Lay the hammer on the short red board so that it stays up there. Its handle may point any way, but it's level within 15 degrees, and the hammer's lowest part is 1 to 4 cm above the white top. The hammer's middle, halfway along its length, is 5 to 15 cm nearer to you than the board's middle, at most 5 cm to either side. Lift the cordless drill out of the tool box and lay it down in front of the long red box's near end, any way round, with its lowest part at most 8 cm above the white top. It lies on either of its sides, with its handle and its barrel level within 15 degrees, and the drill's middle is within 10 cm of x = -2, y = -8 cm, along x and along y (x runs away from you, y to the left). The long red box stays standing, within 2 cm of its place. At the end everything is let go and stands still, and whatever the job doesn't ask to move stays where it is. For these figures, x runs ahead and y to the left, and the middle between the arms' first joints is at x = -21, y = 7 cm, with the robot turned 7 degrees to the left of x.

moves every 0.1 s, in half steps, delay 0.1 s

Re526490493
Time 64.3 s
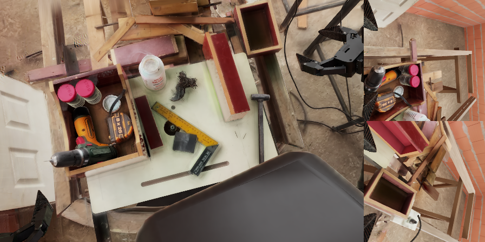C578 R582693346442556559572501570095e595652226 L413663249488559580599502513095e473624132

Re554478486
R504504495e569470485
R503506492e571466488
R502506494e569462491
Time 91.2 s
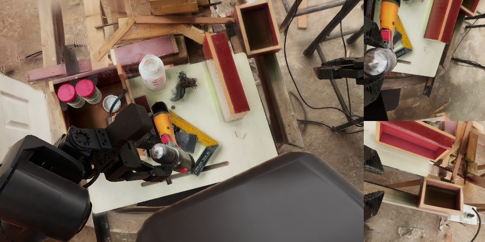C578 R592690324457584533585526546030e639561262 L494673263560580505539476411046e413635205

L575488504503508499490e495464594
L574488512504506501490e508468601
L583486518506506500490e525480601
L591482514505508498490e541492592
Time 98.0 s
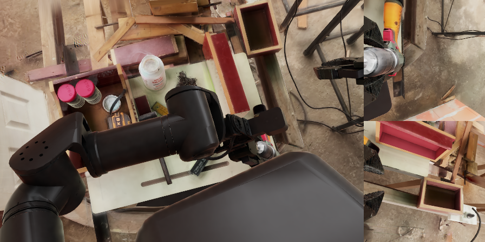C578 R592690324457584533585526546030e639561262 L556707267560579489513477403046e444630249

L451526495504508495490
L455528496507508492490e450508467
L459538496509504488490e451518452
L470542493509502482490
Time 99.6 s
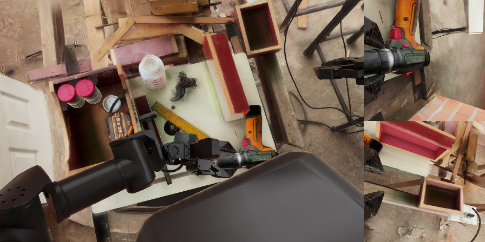C578 R592690324457584533585526546030e639561262 L541729264582558496501492400045e430640228

L501508503504498495490e508514484
L501504503e505510487
hold
L496504501
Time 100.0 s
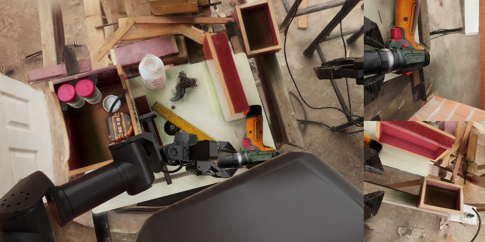C578 R592690324457584533585526546030e639561262 L542729264583555497501494400045e431641226

L496504501
L497502501
L497502501
L497502501
L497502501
L497502501
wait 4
L497502501500500500520
L497502501500500500520
L497502501500500500518
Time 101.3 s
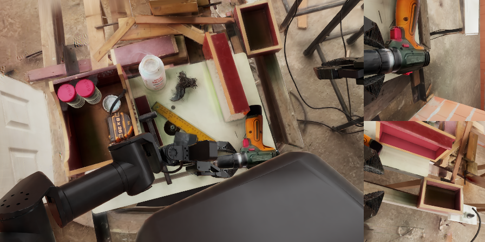C578 R592690324457584533585526546030e639561262 L541730264583556498501494400050e431642226

L507494498499502497509
L507492498
L504494499
L502496501
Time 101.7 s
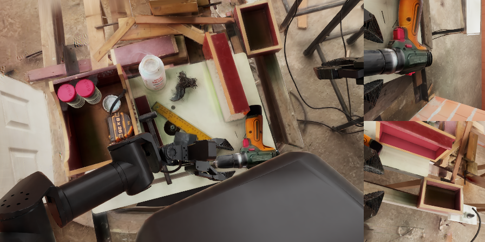C578 R592690324457584533585526546030e639561262 L541730264583556497501493400063e430641226

L502496501
L487484502
L471468502
L460462505
L460458505
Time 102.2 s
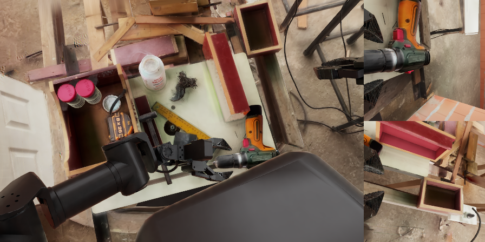C578 R592690324457584533585526546030e639561262 L538726264583555497501493400063e426639226

L452438504
L441420504
L438410507e432452464
L440408508e439452458
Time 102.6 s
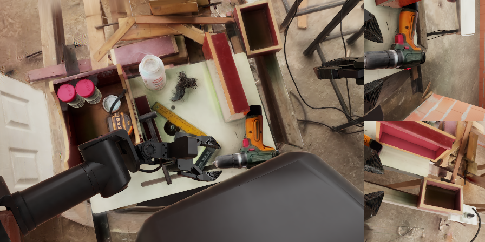C578 R592690324457584533585526546030e639561262 L528714264583555496501492400063e416632223

L466442507
L487480506
hold
hold
